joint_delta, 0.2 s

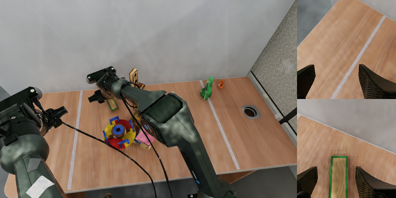R joints 37 131 -101 -13 37 22, 458 166 48, 46 21 -86, 41 -91 0, 53. L joints 35 67 -50 -1 47 -1, 233 324 199, 43 31 -85, 59 -80 1, 63. Camera -31 33 657, 59 -6 -80, -10 -100 0

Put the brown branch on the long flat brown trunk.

R497518489501495502501 L500500500500500500498
